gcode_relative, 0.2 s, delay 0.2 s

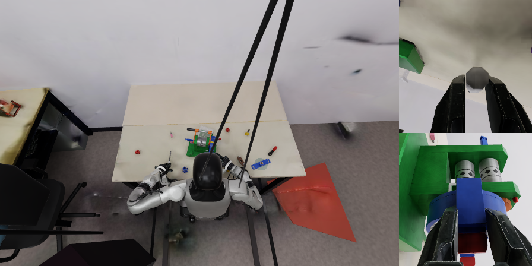R 245 -50 95, 63 77 0, 0 0 100, 22. L 196 237 50, 67 -24 -71, 1 95 -31, 16. Camera -179 24 1119, 49 2 -87, 1 -100 -1

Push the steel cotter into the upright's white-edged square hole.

T1 G91 G1 X0.0 Y0.0 Z0.0 A0.0 B0.0 C0.0 S0.0
T2 G91 G1 X-3.5 Y-24.4 Z5.5 A-4.0 B0.1 C-1.8 S0.0
